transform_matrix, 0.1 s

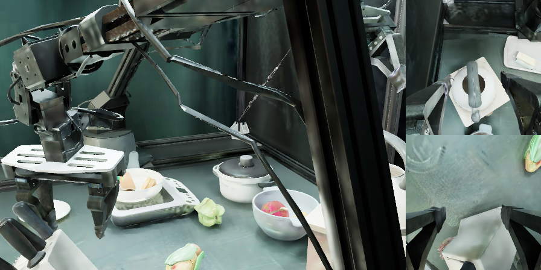R -132 -37 115, 13 14 -98, 80 -59 2, 63. L 265 -136 298, 8 -75 -66, -99 -11 -1, 62. Camera -171 -589 405, 36 89 -29, 93 -37 0
right matrix: 0.580 0.805 0.127 -0.132 0.792 -0.594 0.144 -0.037 0.191 0.018 -0.981 0.115; gripper: 0.063
left matrix: 0.066 -0.994 0.083 0.265 -0.658 -0.106 -0.746 -0.136 0.750 -0.006 -0.661 0.298; gripper: 0.062

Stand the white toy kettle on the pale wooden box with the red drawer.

right matrix: 0.580 0.805 0.127 -0.132 0.792 -0.593 0.145 -0.037 0.192 0.017 -0.981 0.116
left matrix: 0.069 -0.994 0.086 0.265 -0.658 -0.110 -0.745 -0.136 0.750 -0.005 -0.661 0.297; gripper: 0.063
